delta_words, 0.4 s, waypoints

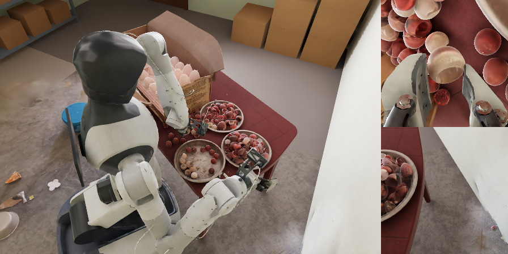R 279 836 518, 76 27 59, 60 3 -80, 126. L -21 1037 887, 16 90 41, -33 44 -84, 27. Camera 1123, 0 75 66, 100 0 0

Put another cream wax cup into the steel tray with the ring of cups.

L right 16 up 5 near 80 tipnear 9 cw 22 tipleft 8 close 16
